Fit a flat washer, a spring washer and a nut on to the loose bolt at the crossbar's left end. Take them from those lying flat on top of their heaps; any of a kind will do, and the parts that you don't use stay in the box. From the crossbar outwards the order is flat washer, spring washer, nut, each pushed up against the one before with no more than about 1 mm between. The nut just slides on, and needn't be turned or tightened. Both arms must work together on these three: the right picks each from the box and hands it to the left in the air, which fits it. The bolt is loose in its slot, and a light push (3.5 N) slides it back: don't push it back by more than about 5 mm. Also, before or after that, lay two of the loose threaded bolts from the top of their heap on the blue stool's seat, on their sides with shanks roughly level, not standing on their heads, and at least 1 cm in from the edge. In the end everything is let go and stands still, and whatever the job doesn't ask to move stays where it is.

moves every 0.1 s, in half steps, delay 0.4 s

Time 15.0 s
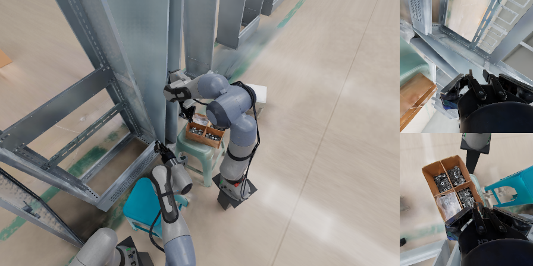C557 R482760439525589461425492434014e529647379 L439741389448520583447416487038e471706224

R446452462477540460490
R446452462475540458490
R446454462477538457490
R448454463477538457490
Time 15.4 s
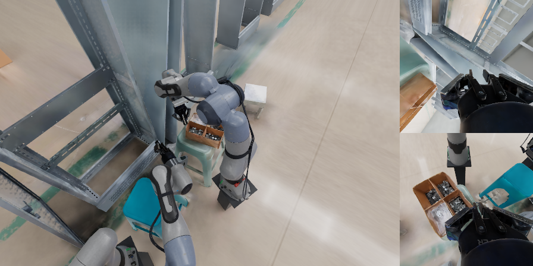C557 R474757432529578444413496451014e520653385 L439741389448520583447416487038e471706224

R448452463477538457490
R448452463477538457490
R452450464477536457490
R454450465478536455490
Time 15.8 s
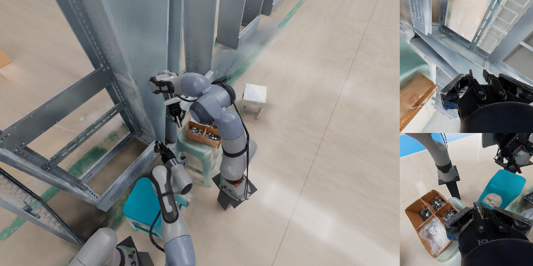C557 R465753424527563428405504468014e512659391 L439741389448520583447416487038e471706224

R454450465478536455490
R455448464475536456490
R456448462475536456490
R457450460475534456490
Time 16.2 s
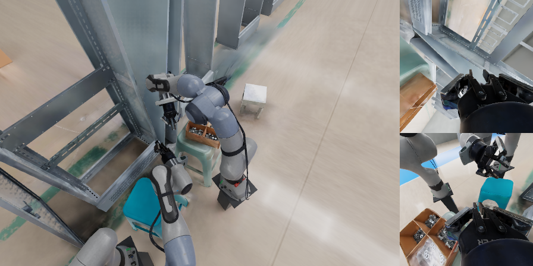C557 R456750416521548415402516485014e508665395 L439741389448520583447416487038e471706224

R458450459475534456490
R467456450477528460490
R480464445481520465490
R490468444486514471490
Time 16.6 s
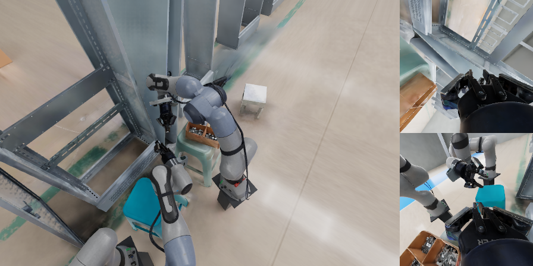C557 R447745410510533406405531501014e506668397 L439741389448520583447416487038e471706224

R496470446488510475490
R498470450493508478490
R503470458497506481490
R506470463500504483490
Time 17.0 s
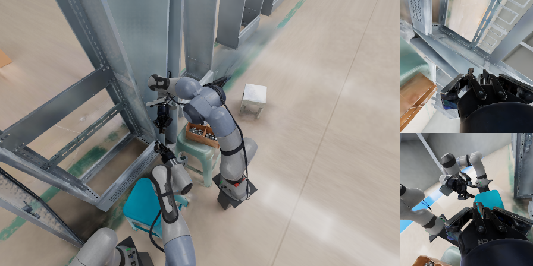C557 R441743404500521402410543509014e505669398 L439741389448520583447416487038e471706224

R509470462503502485490
R509470462503502485490
R509472460502500487490
R509472460502500487490
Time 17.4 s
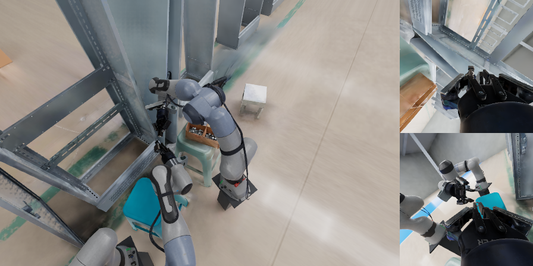C557 R439743400497516401412547510014e505668397 L439741389448520583447416487038e471706224

R510472465504500488490
R511472471504500488490
R512472476504500488490
R512470479504500488490
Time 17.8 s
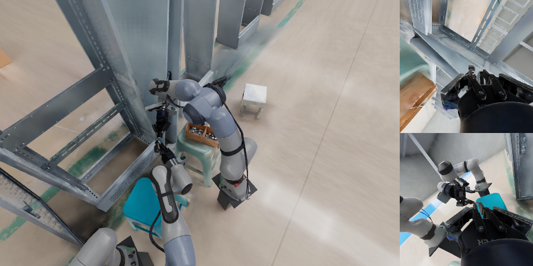C557 R439743397497516401413548510014e505667396 L439741389448520583447417487038e471706224

R511472481504500488490
R511472481504500488490
R511472481504500488490
R511472481504500488490
